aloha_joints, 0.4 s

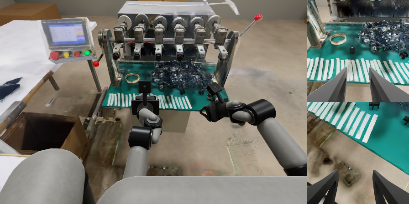R joints 12 39 -1 -136 20 60 -18, 512 -174 93, 61 36 -70, 51 -86 0, 45. L joints 32 2 -23 -139 -16 33 9, 525 87 166, 98 0 -22, 0 -100 0, 30. Torso joints 600. Base. Camera 63 58 600, 70 0 -71, 0 -100 0
[0.553, 0.043, -0.395, -2.417, -0.275, 0.576, 0.159, 0.34, 0.201, 0.679, -0.011, -2.367, 0.350, 1.045, -0.322, 0.50, 0.600, 0.000, 0.000, 0.000]

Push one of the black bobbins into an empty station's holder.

[0.553, 0.043, -0.395, -2.417, -0.275, 0.576, 0.159, 0.33, 0.201, 0.679, -0.011, -2.367, 0.350, 1.045, -0.322, 0.52, 0.600, 0.018, 0.009, -0.007]
